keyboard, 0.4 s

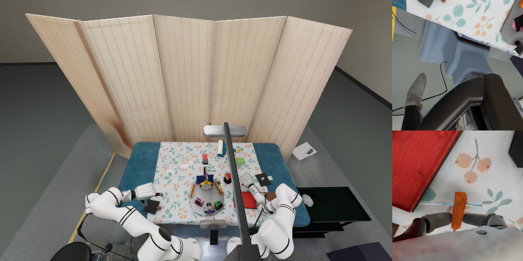R 374 1171 566, 23 95 20, -50 -6 86, 13, tips 2 97 110, -11 114 140, -15 84 77, -31 79 71, -50 84 67. L -266 971 365, 36 86 -36, 88 -18 45, 89, tips 33 75 140, 45 151 142, 39 79 81, 55 75 68, 71 79 61. Camera 1216, -1 72 70, 100 1 0

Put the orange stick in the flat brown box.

R> a24 f5 s70 e12 x13 L> z5
